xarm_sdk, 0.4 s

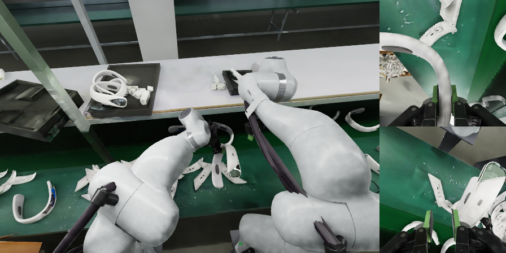R 379 -303 415, -28 7 -96, -43 88 19, 32. L 431 -185 241, -8 -54 -84, 100 -8 -4, 20. Camera -81 21 1073, 64 -4 -76, -10 -99 -3
right.set_servo_cartesian([378.7, -303.1, 414.6, 168.9, -12.5, -151.4])
right.set_gripper_position(311)
left.set_servo_cartesian([430.5, -185.3, 240.8, -177.2, 33.2, 86.8])
left.set_gripper_position(194)

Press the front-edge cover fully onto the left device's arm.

right.set_servo_cartesian([381.2, -304.8, 418.3, 169.1, -9.2, -152.0])
right.set_gripper_position(314)
left.set_servo_cartesian([408.7, -140.2, 189.3, -177.7, 19.1, 59.2])
left.set_gripper_position(0)
